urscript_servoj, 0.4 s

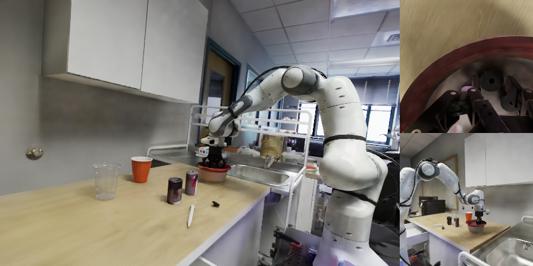R joints -27 19 8 -112 -3 131 -132, 580 -201 177, 0 0 -100, -91 -42 0, 39. Camera 85 741 464, 54 -84 -6, -83 -54 9
servoj([-0.4626, 0.3299, 0.1398, -1.9567, -0.0504, 2.2931, -2.3003])
rq_move(144)

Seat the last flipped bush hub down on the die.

servoj([-0.4853, 0.0948, 0.1676, -2.0109, 0.1273, 2.0640, -2.2873])
rq_move(122)
